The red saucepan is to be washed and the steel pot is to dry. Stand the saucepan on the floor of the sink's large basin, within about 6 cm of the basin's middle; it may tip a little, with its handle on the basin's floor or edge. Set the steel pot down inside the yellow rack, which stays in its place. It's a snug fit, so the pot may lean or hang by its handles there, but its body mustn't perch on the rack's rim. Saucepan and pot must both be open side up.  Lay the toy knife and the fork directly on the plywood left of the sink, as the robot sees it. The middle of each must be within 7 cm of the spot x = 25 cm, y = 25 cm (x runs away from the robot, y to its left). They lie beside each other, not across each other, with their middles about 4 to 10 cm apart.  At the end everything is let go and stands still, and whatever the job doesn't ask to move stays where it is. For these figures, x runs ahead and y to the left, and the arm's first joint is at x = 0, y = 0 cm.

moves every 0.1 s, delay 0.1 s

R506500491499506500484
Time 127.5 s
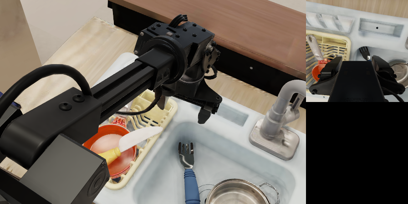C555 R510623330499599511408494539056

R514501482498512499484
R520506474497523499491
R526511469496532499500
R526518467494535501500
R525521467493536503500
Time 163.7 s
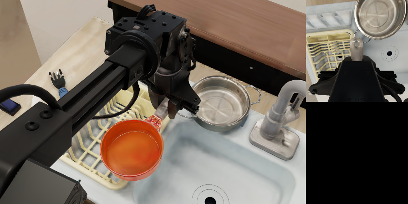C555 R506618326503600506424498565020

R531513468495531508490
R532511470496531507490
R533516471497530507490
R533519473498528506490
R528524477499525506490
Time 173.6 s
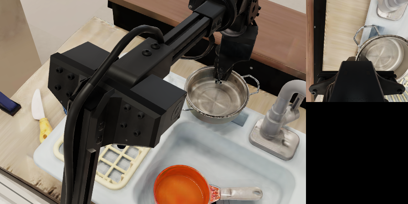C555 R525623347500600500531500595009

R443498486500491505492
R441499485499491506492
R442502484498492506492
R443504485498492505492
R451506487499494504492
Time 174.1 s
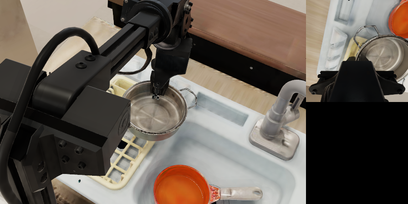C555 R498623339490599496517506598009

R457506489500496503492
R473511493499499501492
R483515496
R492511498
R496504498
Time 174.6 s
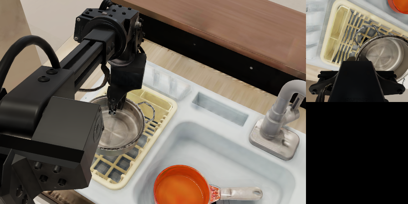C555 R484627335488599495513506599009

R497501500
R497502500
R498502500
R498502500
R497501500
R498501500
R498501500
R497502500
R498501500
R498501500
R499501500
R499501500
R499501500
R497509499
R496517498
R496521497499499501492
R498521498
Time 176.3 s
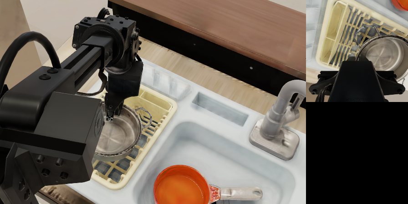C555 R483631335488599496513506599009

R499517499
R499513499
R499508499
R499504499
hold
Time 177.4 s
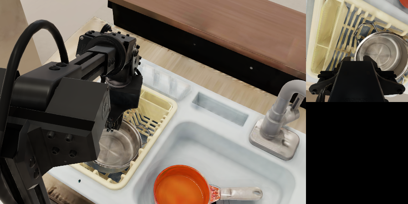C555 R482638335487599494513507599025

hold
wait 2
R501486501
R502473501501501499500
R502458501501501499530
R502448503502501499530
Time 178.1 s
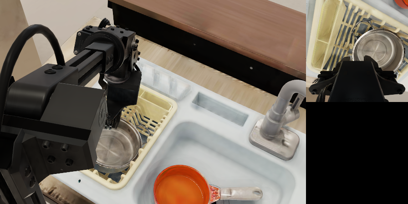C555 R482632334486599493512509599032

R502456502502501498518
R503467502502501498500
R502482500
R502493500
R502498500
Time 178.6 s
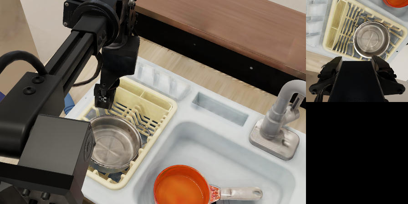C555 R481617335486599495513507599056

R502498500
R502497500
R502498500
R502498500
R502498500
R502498500
R502498499
R502498500
R501498500
hold
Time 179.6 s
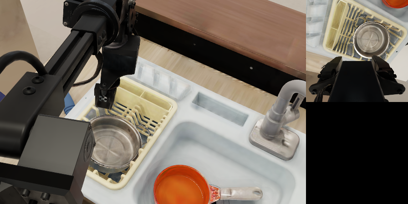C555 R482617335487599495513507599056

hold
hold
hold
hold
hold
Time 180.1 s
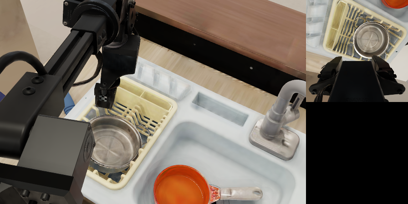C555 R482617335487599495513507599056

hold
hold
hold
hold
hold
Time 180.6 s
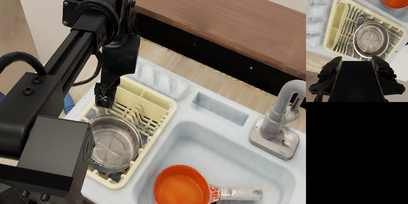C555 R482617335487599495513507599056

done
